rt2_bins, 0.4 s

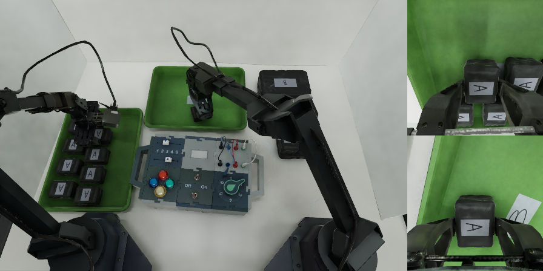R 449 32 29, -2 -1 -100, 95 32 -2, 53. L 348 383 40, 2 1 -100, -100 0 -2, 53. Camera -3 0 746, 44 3 -90, 1 -100 -2

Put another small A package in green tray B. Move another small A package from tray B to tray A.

0 128 128 128 128 128 128 121 128 128 128 128 128 128 122
